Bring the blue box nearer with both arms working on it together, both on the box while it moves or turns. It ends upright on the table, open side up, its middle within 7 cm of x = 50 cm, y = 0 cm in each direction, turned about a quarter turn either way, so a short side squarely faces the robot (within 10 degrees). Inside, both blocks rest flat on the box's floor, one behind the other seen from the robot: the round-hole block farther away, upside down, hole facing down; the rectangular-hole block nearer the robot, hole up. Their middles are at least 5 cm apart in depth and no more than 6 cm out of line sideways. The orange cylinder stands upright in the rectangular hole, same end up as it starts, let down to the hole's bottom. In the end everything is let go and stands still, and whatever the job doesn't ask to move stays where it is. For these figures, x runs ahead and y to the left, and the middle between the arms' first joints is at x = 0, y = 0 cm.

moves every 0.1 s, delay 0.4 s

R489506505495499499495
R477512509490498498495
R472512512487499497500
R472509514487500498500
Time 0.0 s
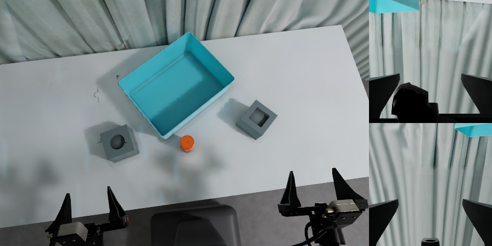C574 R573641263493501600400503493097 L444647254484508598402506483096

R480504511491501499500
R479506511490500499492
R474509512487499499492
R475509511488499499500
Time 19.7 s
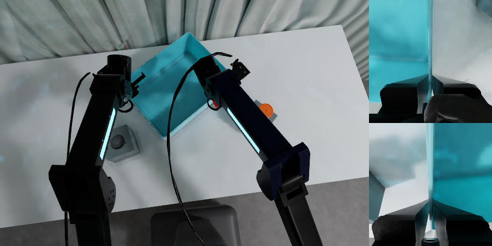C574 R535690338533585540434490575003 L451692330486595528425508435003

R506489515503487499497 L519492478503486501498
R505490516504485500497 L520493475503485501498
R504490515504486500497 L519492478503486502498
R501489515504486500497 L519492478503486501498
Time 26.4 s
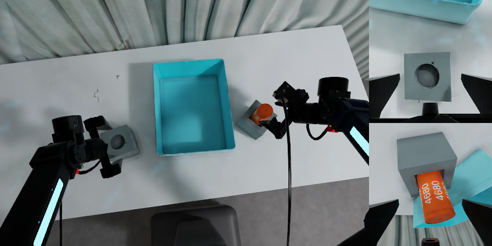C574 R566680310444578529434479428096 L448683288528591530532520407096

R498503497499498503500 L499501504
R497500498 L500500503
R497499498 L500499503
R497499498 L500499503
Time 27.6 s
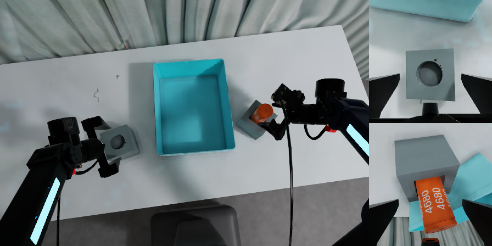C574 R566682310441576526438478425096 L447684289531589532532522408096

R501516500 L499515500
R500518500 L499518501
R498512499 L499513504
R496508497 L498507507
R495503497502500499500 L497503508500499499500
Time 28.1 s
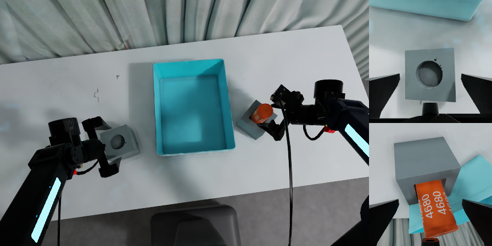C574 R566685309441576526438477425096 L447686289531589533532522408096

R495500497 L497501509
R497501498506501495500 L498503506493499497500
R497504499511501491500 L498505503487500496500
R498507501513501489500 L499508500484500495500
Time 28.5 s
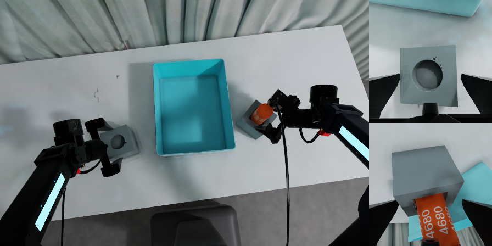C574 R565690308441576526438477425096 L446691290531589532532522408096

R499508503513501489500 L500510497484500494500
R501507504508501493500 L501515495490500495500
R502506506504501497500 L501519495495500497500
R503503505 L501518496
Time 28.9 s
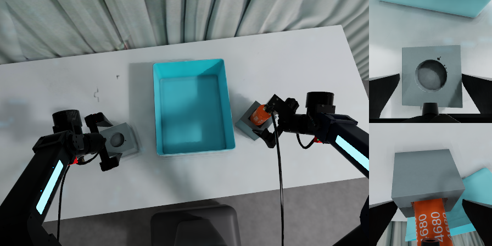C574 R564691306446578533437489423096 L446692293534591524533512406096

R503502503 L500515498499500498500
R502500503 L500510498
R501500503 L501507498
R502500503 L501504498500499500460
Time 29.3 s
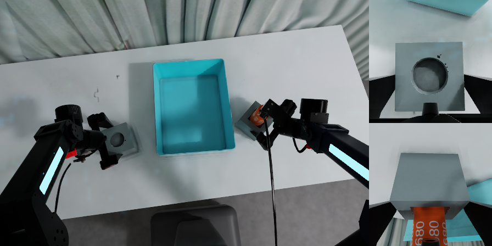C574 R564694307451578539437499423096 L445697293539591515533501406096

R502500502 L501503498499499500460
L500503498499500500460
L500503498499500500460
L500503498498500500460
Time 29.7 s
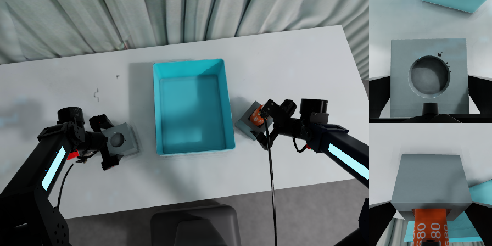C574 R564694307452578540437500423096 L445700293540590515533501406095

L500498497497502503490
L499492497496504507490
L499489497495507512490
L499488497494508515490
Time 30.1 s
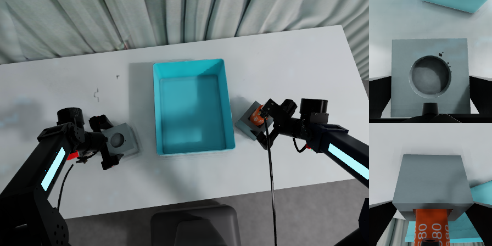C574 R564695308452578540436500423096 L445700293540590516534501406094

L498487498495510517490
L497487498496510518490
L497487499497511519490
L497487500497511520490
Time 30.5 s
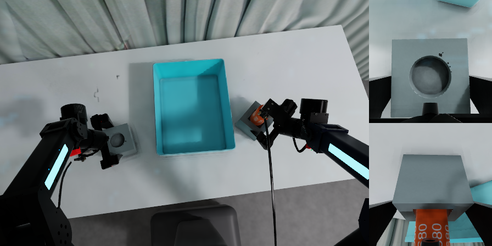C574 R564695308452578540436500423096 L445699292532594509528500404094

L497487501498511520490
L496488501499511520490
L495489501500511521490
L494489501501511521490
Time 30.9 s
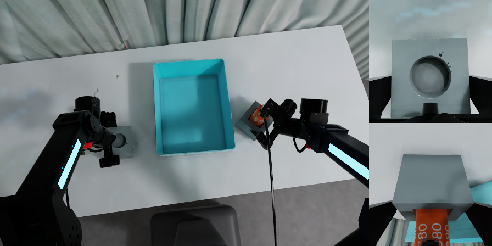C574 R564695308452578540436500423096 L445697291511599500514499401094

L494490501502511521490
L493491502503511522490
L492491504504511522490
L492492504505511522490
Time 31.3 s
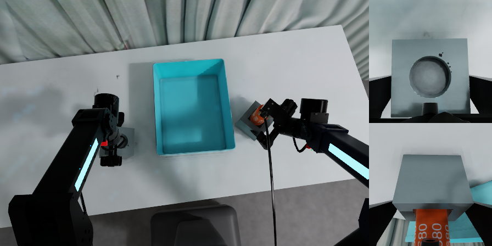C574 R564695308452578540436500423096 L444696290484599498498498400094

L492492505506510522490
L492492504507510523490
L492493504508511523490
L492494504508511522490
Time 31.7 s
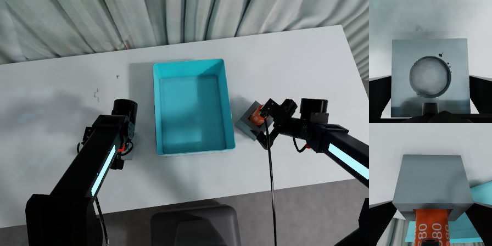C574 R564695308452578540436500423096 L444696289462592504483498401094

L492495505508510522490
L493496505509510521490
L493497505510510521490
L495499505511511521490
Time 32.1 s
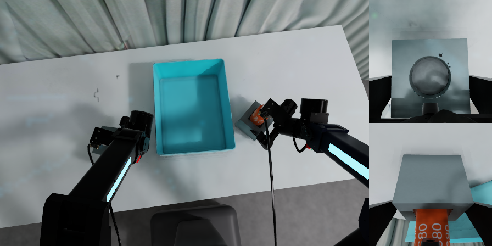C574 R564695308452578540436500423096 L443697289444581516471498404094

L496500505510509518490
L497500505509508515490
L498499505507505509490
L499500504506504506490
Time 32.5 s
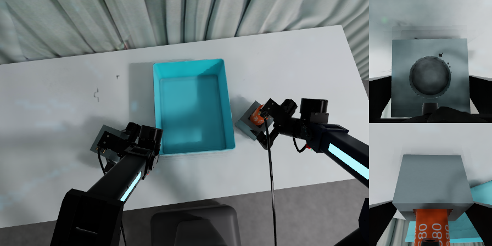C574 R564695308452578540436500423096 L440698289430564532457498410094

L499502503505503505490
L500504503505503505490
L501502503503502502490
L502501503
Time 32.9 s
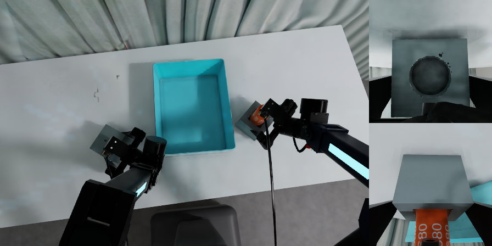C574 R564695308452578540436500423096 L439699290425549544449498414094

L502501502
L502501502
L502501502
L502501502
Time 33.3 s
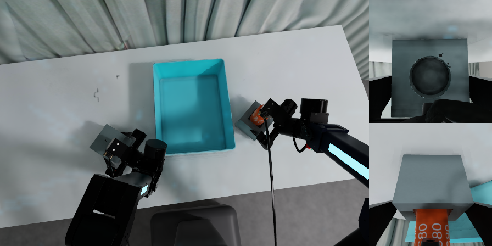C574 R564695308452578540436500423096 L439700290423542547447498415094

L502501502
L501502502
L501501501
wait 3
L501501500501500500514
hold
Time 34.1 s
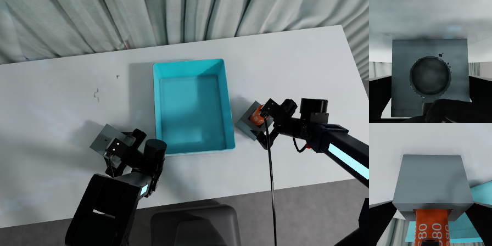C574 R564695308452578540436500423096 L439700290423542548447498415093

hold
L499498499
L499498499
L499498499
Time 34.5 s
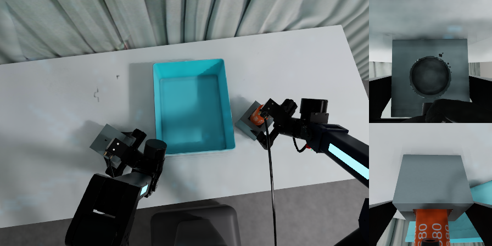C574 R564695308452578540436500423096 L439701291424543548446499416095

L498498499497499497500
L498498499494499493500
L499498500491500487500
L499499500490500485500
L499500499489500483500
L499500498489500483500
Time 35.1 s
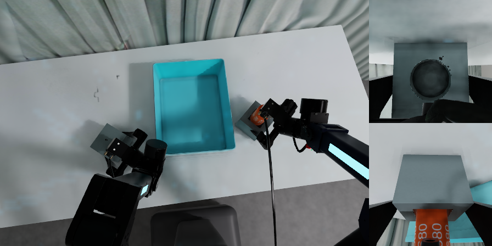C574 R564695308452578540436500423096 L440701291426548547446499416096

L500500498488501482500
L500500498488501482500
L500500498488500482500
L500500498487501482500
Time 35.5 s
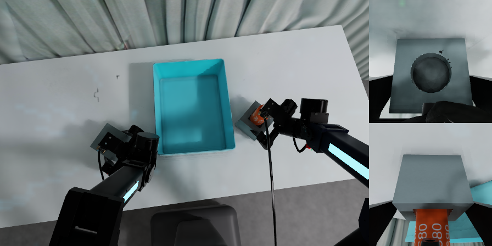C574 R564695308452578540436500423096 L440701291436565541446499416096

L501499497487501482500
L501499497488501482500
L500499497488501483500
L501500497487502483500
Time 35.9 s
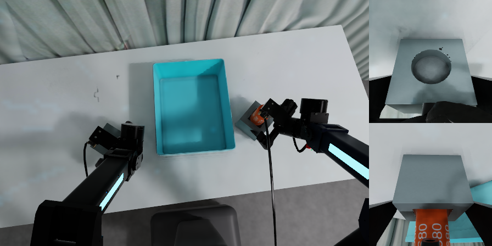C574 R564694308452578540436501423096 L440701291453583530446500416096

L501501496487502482500
L501500496487502482500
L502500496487501482500
L502500495487501482500
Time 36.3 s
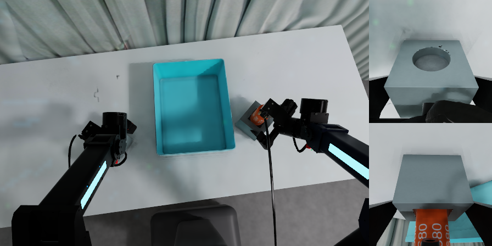C574 R564694308452578540436501423096 L440700291473595517447501415096

L502500495488501481500
L502500495488502481500
L502500495487502481500
L502499495487502481500
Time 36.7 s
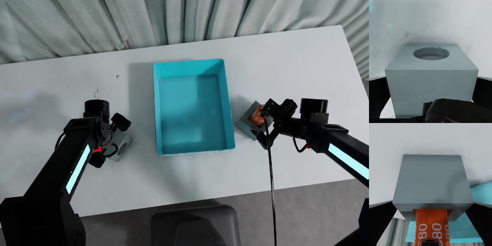C574 R564694308452578540436501423096 L440700291495600503447500415096

L502498494487501481500
L503498493487501482500
L503498492488501483500
L503498492489501484500
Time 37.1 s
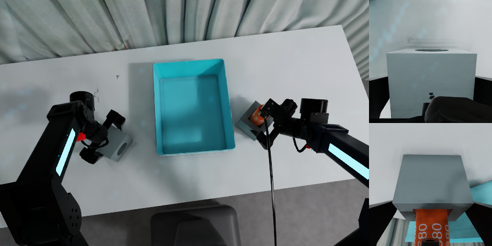C574 R564694308452578540436501423096 L440700291518598489447501415096

L503497493491501488500
L503496493493501490500
L502496494495501493500
L502497495496501495500
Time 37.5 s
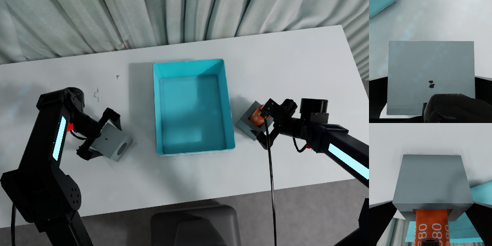C574 R564694308452578540436501423096 L440700291537590477446501416096

L502498495497500497500
L502498495498500498500
L501498496498500498460
L500497497499500499460
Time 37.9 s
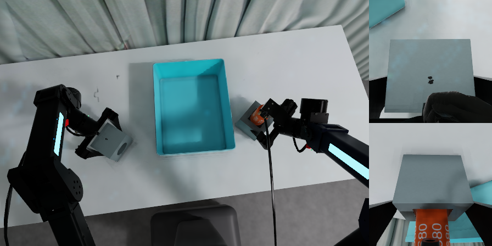C574 R564694308452578540436501423096 L440700290546584471446501416096

L501497497499500499460
L501498497499500499460
L501498498499500499460
L501498499
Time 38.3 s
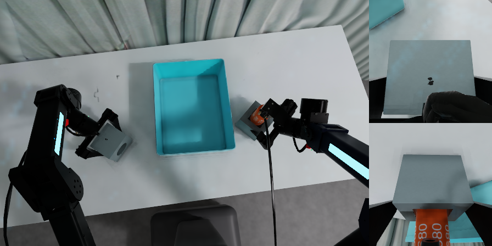C574 R564694308452578540436501423096 L441700290547583470446500416093

L501498499
hold
hold
hold
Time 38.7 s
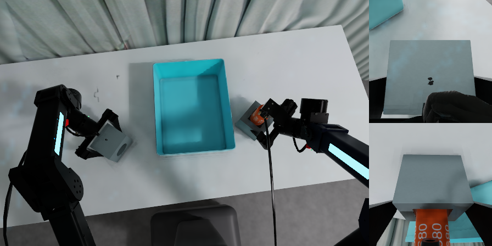C574 R564694308452578540436501423096 L441700289547583469445500416093

L501485502502502503490
L500470503504504505490
L499455504507507510490
L500449505510510513490
L500449505511511515490
L500451505512511515490
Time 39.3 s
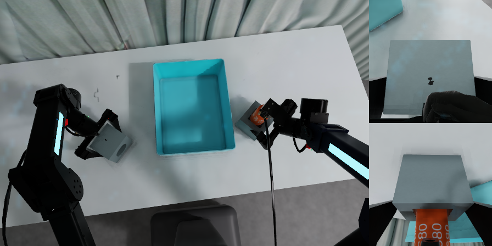C574 R564694308452578540436501423096 L441697289546583469445500417093

L504454508513511515490
L510456513514512515490
L519469519513511514490
L525479524513510512490
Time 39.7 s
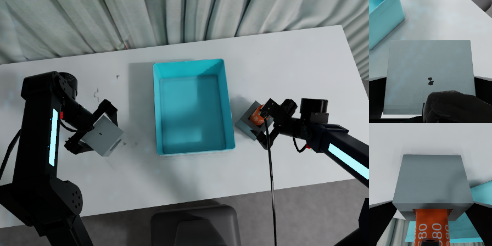C574 R564694308452578540436501423096 L441679291529593476435501424093

L523487524511507511490
L522491526513506511490
L524495527514507511490
L521497526514506509490
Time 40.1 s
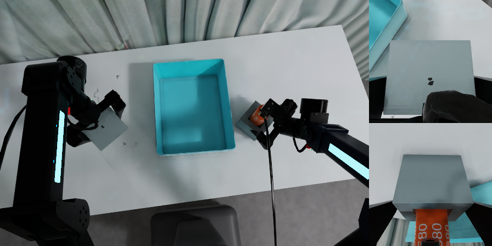C574 R564694308452578540436501423096 L447665295512598486424500435093

L524495527515506509490
L525495529517507509490
L520494528516506509490
L524493530517506508490
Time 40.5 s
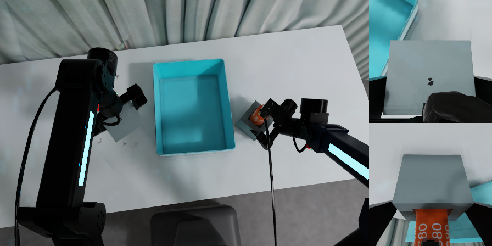C574 R564694308452578540436501423096 L458664302501600497417499444093

L525493531518506509490
L522494530517506508490
L525492530517506507490
L526492532519506507490
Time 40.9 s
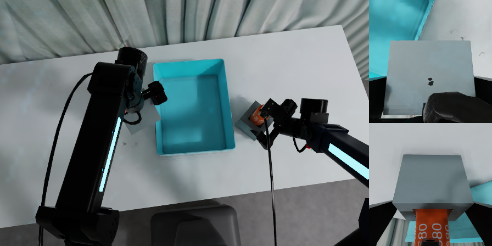C574 R564694308452578540436501423096 L470665309493599511411499453093

L522494531518505507490
L525494532518506506490
L527493533519507506490
L524493531518506506490
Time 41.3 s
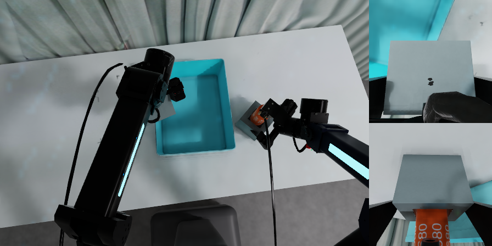C574 R564694308452578540436501423096 L479665315489596525408499461093

L526495531519506505490
L527496533520506505490
L524495532519505504490
L522502529520506503490
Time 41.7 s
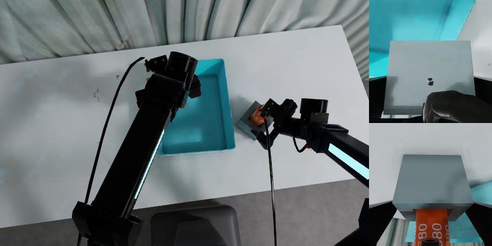C574 R564694308452578540436501423096 L489665322487591540404499471093

L520510528522506503490
L516508527521505503490
L512506525522505501490
L507513520523505500490
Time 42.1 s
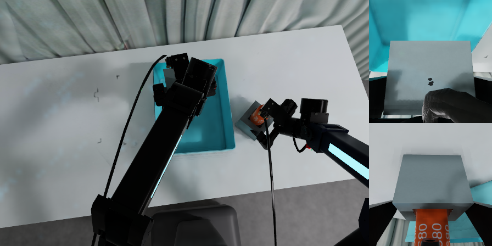C574 R564694308452578540436501423096 L499669329489583554402499481093

L503515516521505500490
L503511518520503499490
L503511518519502498490
L502515515516502498490
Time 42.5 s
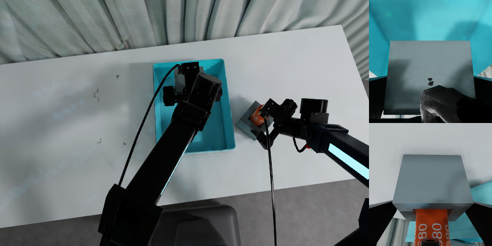C574 R564694308452578540436501423096 L505680333493574567400498492093

L501517512513500498490
L502514513511499498490
L501505513510498498490
L501498512509498498490
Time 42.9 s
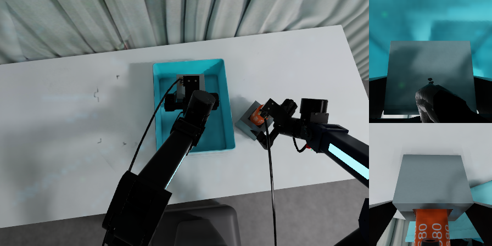C574 R564694308452578540436501423096 L505693334497565576400497498093

L499498508506498499490
L499498506505498499490
L498498505504498499514
L498497505504498500500
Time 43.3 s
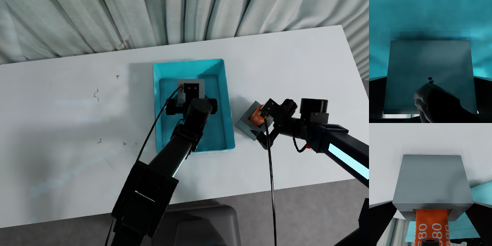C574 R564694308452578540436501423096 L506701335499561580400498500093

L498497504504498500500
L498496504504498499500
L498496505504498499500
L499497503503499499500
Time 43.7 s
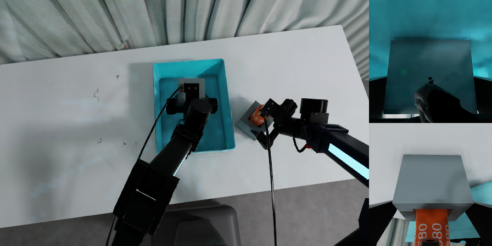C574 R564694308452578540436501423096 L506702336499559580400499500096

L500490500
L500482497
L500470495
L500461495
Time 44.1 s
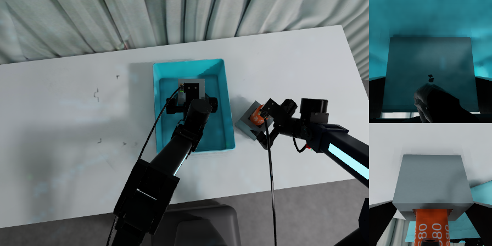C574 R564694308452578540436501423096 L506701337499558582400499499096

L500458494
L500459492
L501462491
L501463491
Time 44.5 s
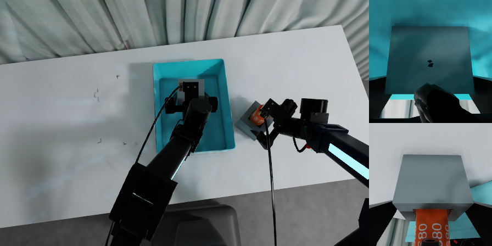C574 R564694308452578540436501423096 L505693336499557582400499499096

L501478493
L500491496
L500500498
hold
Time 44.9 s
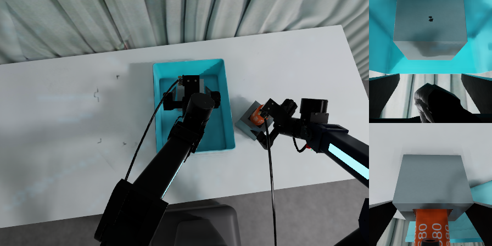C574 R564694308452578540436501423096 L505680334498556583400500498096

L501498499
L501498499
L501498499
L501498500
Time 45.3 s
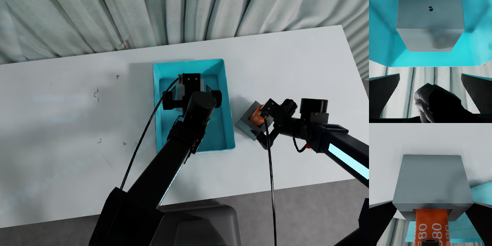C574 R564694308452578540436501423096 L505677333498557582400499498096

L500498500
hold
hold
hold
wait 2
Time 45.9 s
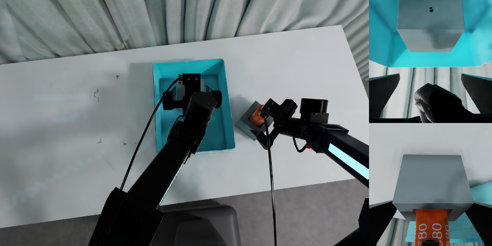C574 R564694308452578540436501423096 L506677332498557582400499498096

R499500499500500500460
R500500500500500500460
R500500500500500500460
R500500500500500500460
R500500500500500500460
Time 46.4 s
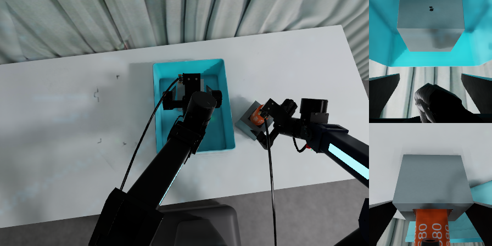C574 R564694308452578540436501423093 L506676332498557582400499498096

R500489499 L488491497501499500500
R500479499 L475483494502499501500
R498462500500501501490 L464473493504499500500
R496449504502501502490 L456469494504499500500
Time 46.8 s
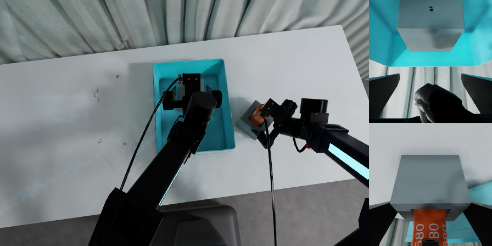C574 R564694308452578540436501423090 L506676332498557582400499498096

R495439504502507503490 L455468492504499500500
R494435502501513503490 L455467490504500501500
R479440500501516503490 L454467490504500501500
R466447500501517503490 L454467490504500501500
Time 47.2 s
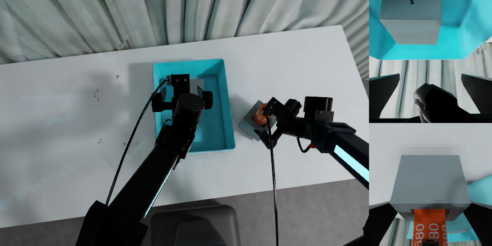C574 R566685307455580540434501425090 L493668329496555584400499496096

R457467499501515503490 L462472491504500501500
R459484500501514503490 L469478492
R462492502502514502490 L473481493502501501500
R474492504503510502490 L484487495
